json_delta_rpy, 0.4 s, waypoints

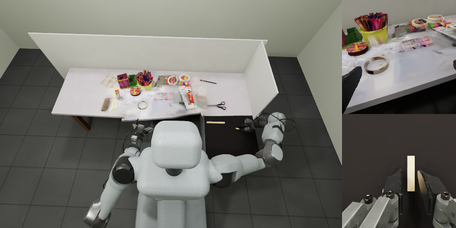R 446 -531 12, 14 48 -86, 96 -28 0, 22. L 417 209 167, 95 -15 -27, -16 -99 -2, 100. Camera -164 10 1328, 48 1 -88, 4 -100 1

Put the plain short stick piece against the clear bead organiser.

{"right": {"position": {"x": -0.3, "y": -0.3, "z": -8.4}, "rotation": {"roll": -0.1, "pitch": 0.1, "yaw": 0.0}}}
